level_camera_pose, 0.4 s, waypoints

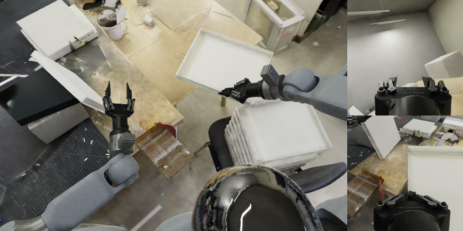R 174 897 589, -70 64 33, 41 -3 91, 2. L -190 812 569, -11 -14 98, 90 41 15, 61. Camera 1115, 0 88 48, 100 0 0
R543724397430564533541497591002 L453703392489486598590541515061

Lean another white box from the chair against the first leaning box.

R539720399427564525530497595000 L464706390505481598582556507062
